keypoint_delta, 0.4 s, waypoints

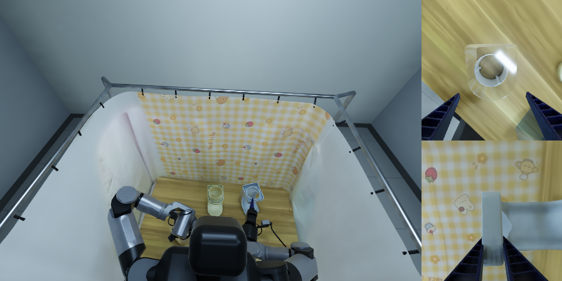R 261 1102 481, 32 5 95, 1 100 -5, 27. L -150 1114 320, -18 96 20, 74 0 67, 103. Camera 1278, 0 75 66, 100 -1 0

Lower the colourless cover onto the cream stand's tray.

R500501500499459503501545497 L500500500504500503497500497
